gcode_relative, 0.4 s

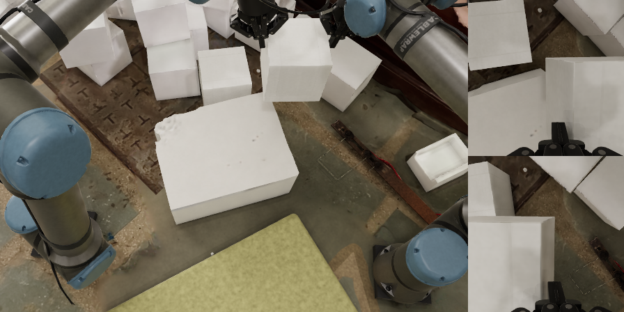R 431 -183 377, -2 17 -99, 15 -97 -17, 0. L 406 -19 381, 3 -17 -98, 15 -97 17, 0. Camera -253 -13 1106, 44 3 -90, 11 -99 2

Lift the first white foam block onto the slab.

T1 G91 G1 X-1.8 Y7.4 Z-4.5 A-0.3 B0.0 C2.8 S0.0
T2 G91 G1 X-10.1 Y4.4 Z-4.8 A-0.4 B0.1 C3.1 S0.1
